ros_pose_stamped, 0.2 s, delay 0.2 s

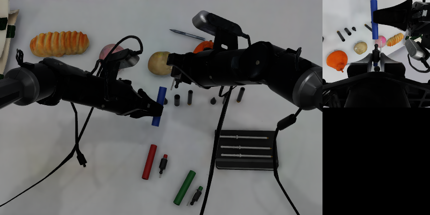R 380 -16 214, 39 54 -75, -2 82 58, 16. L 334 40 147, 6 -76 -65, 45 60 -66, 14. Camera -1 6 841, 44 2 -90, 0 -100 -3
right_pose: {position: {x: 0.3796, y: -0.0160, z: 0.2143}, orientation: {x: 0.050, y: 0.933, z: 0.300, w: 0.193}}
right_gripper: {position: 0.0164}
left_pose: {position: {x: 0.3337, y: 0.0403, z: 0.1471}, orientation: {x: 0.201, y: 0.885, z: -0.403, w: 0.123}}
left_gripper: {position: 0.0140}

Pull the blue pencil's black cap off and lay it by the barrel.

right_pose: {position: {x: 0.3479, y: 0.0255, z: 0.1851}, orientation: {x: 0.074, y: 0.948, z: 0.290, w: 0.107}}
right_gripper: {position: 0.0000}
left_pose: {position: {x: 0.3420, y: 0.0951, z: 0.1316}, orientation: {x: 0.133, y: 0.918, z: -0.359, w: 0.103}}
left_gripper: {position: 0.0000}
